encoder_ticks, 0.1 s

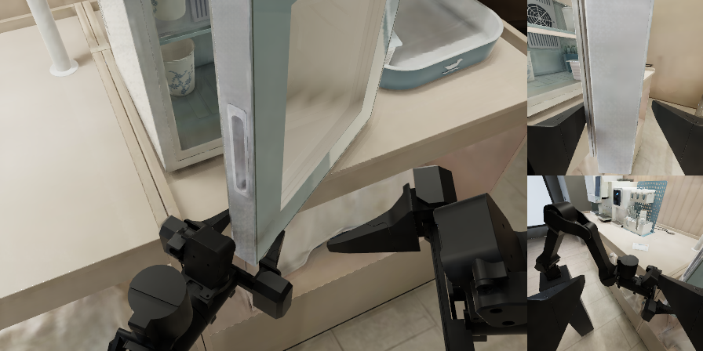R joints 60 44 46 -22 1 0, 150 -78 289, 48 81 -34, 86 -51 1, 86. L joints -47 130 58 71 10 0, 358 -97 85, 54 -84 -2, -84 -54 2, 72. Camera 41 38 615, 57 -27 -77, -42 -91 0
2732,2550,2577,1793,2059,2045,86,1510,3526,2707,2852,2165,2043,72

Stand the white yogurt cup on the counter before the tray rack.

2732,2549,2577,1793,2059,2045,86,1486,3522,2700,2856,2145,2042,68
